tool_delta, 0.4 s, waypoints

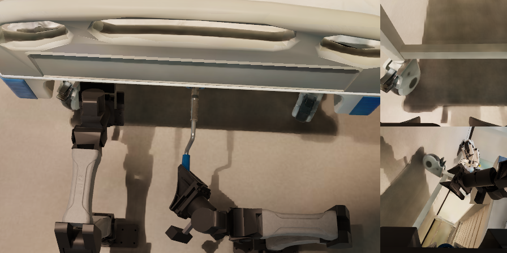R -14 1289 343, -64 30 71, -42 -91 1, 23. L -248 1391 548, 2 67 74, 100 2 -5, 74. Camera 1618, 0 94 34, 100 0 0

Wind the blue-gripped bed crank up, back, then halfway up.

R516633523480501520477 L500500500
